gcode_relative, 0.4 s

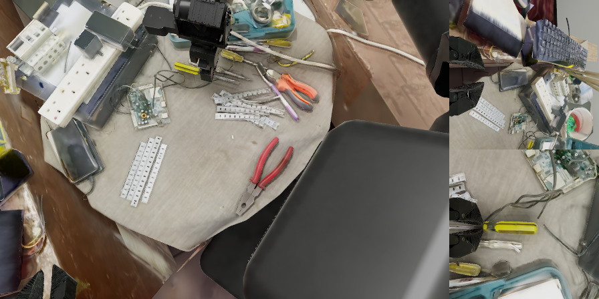R 410 -235 34, 0 0 -100, 36 -93 0, 6. L 347 279 242, 67 -38 -64, -50 -87 0, 22. Camera 172 29 779, 12 -16 -98, -81 -59 0

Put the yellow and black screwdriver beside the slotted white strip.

T1 G91 G1 X-10.5 Y-2.2 Z7.0 A-0.1 B0.0 C1.4 S0.0
T2 G91 G1 X0.0 Y0.0 Z0.0 A0.0 B0.0 C0.0 S21.8
